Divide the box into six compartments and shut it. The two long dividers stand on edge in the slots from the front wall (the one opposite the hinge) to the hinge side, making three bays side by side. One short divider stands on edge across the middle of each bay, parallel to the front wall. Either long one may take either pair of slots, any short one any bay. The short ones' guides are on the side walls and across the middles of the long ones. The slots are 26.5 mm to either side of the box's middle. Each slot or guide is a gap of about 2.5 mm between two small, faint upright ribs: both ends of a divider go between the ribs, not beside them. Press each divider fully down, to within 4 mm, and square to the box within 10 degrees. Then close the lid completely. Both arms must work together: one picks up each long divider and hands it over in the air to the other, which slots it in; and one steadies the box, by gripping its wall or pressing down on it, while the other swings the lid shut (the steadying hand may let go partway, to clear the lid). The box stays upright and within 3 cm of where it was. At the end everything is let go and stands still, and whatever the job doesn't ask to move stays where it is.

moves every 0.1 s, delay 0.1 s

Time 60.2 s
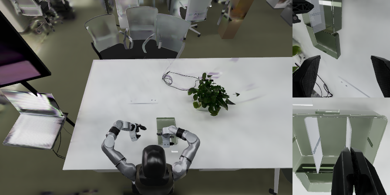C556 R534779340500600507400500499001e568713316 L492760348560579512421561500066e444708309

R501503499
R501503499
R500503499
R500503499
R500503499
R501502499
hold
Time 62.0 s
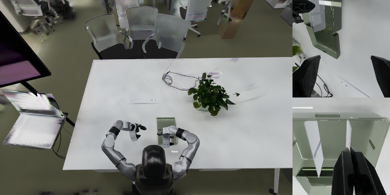C556 R534780340500600505400500502001e568714316 L492760348560579512421561500066e444708309

hold
hold
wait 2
R500503501500499500500
R500506501
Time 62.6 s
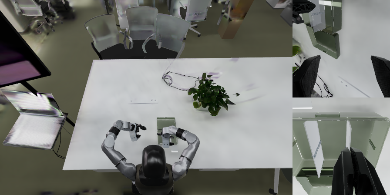C556 R534781340500600505400500502001e568714316 L492760348560579512421561500066e444708309

R501509501
R501509500
R501506500
R500506501
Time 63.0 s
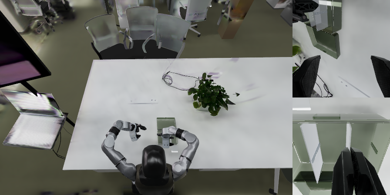C556 R534784340500600505400500502001e567716317 L492760348560579512421561500066e444708309

R500507501
R501508501
R501506500
R501506501
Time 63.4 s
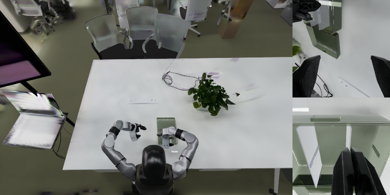C556 R534786340500600505400500501001e567717317 L492760348560579512421561500066e444708309

R500506501
R500504501
R501504500
R501503500
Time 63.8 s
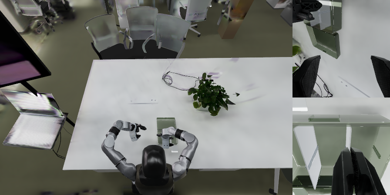C556 R534787340500600505400500501001e567718317 L492760348560579512421561500066e444708309

R501503500
R501503500
R501503500
R501503500
R501503499
R501503500
R501503499
R501503499
R501503499
R501503499
R501503499499500500514
R501503499499500500512
R501502499499500500508
hold
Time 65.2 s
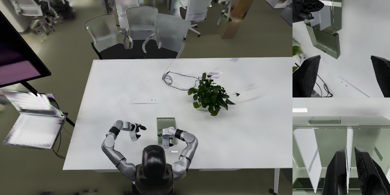C556 R534787340500600504400500502012e567718317 L492760348560579512421561500066e444708309

hold
hold
R500494501
R499487502501500500500
R499478502501500500506
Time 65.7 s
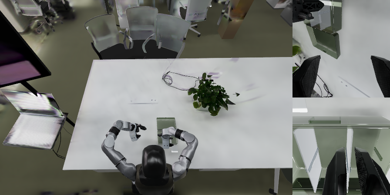C556 R535786340500600505400500502012e567717317 L492760348560579512421561500066e444708309

R498473501501500501506
R497475499
R497479498
R502486502499508502540
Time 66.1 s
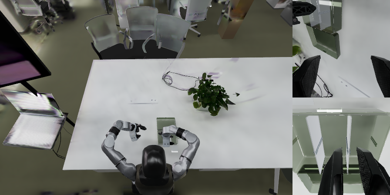C556 R535778341500600506400500502017e568713316 L492760348560579512421561500066e444708309

R507492505499516503540
R510495508499521504537
R512497510500524505518
R513498509500524504507
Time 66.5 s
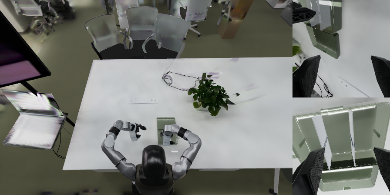C556 R538777342498600504402497522067e570712314 L492760348560579512421561500066e444708309

R514497509500524504500
R515497509500524504500
R516497509500524504500
R517498508500524503500
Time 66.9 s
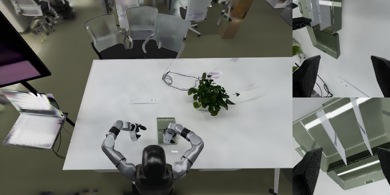C556 R544776345496600505413494548068e573712312 L492760348560579512421561500066e444708309

R518498508500524503500
R520498507500524503500
R521498506500524502500
R521498505500524502500
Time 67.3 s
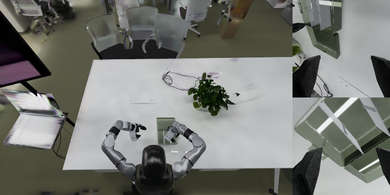C556 R551776347496600506429492571068e576712309 L492760348560579512421561500066e444708309

R522498504500524502500
R523498503499525502500
R524498502499525502500
R524498501499524502500
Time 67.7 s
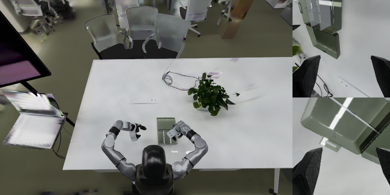C556 R559776348496600506452493588068e578712307 L492760348560579512421561500066e444708309

R525499500500524501500
R525499498500524501500
R526499497499525501500
R525499495499524501500
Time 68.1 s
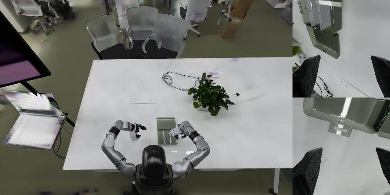C556 R568776347498600506479494598068e581712304 L492760348560579512421561500066e444708309

R525499494499524501500
R526499492499524501500
R526500491498524501500
R525500490498525500500
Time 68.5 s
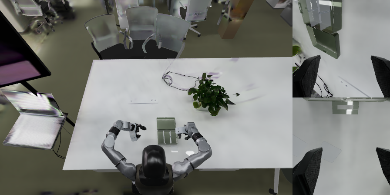C556 R576776345499600504506496600068e583711301 L492760348560579512421561500066e444708309

R525500488498525500500
R523500486498523500500
R520500487498520501500
R516500490498516501500
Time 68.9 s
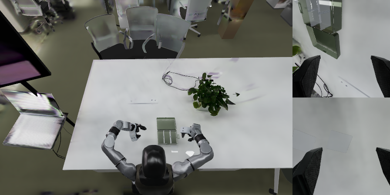C556 R584776340500600502532498595068e584711299 L492760348560579512421561500066e444708309

R511500494499510500500
R509500494499509500500
R509500493499509500500
R509500493499509500500
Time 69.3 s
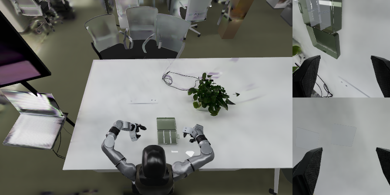C556 R587776338500600500542500591068e585711298 L492760348560579512421561500066e444708309

R508500494499508500500
R508500494499507500500
R508500494499507500500
R508500494499507500500
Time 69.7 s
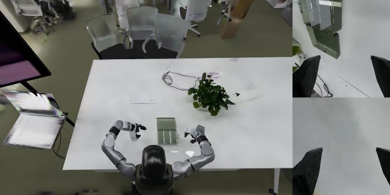C556 R589776337500600499549501587068e585711297 L492760348560579512421561500066e444708309

R507500495499506500500
R505500496500504499500
R504500497
R503500498
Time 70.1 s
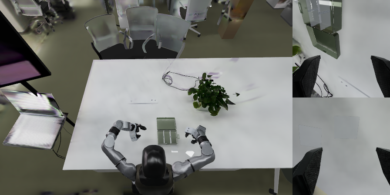C556 R590776336500600499552501585068e585711296 L492760348560579512421561500066e444708309

R502500498
R502500498
R502501499
R501501499
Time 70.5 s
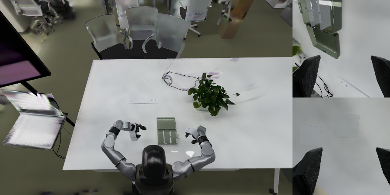C556 R590776335501600499553501585068e585711296 L492760348560579512421561500066e444708309

hold
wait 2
R500509501500502501500
R500520501500504501500
R500528502500503500500
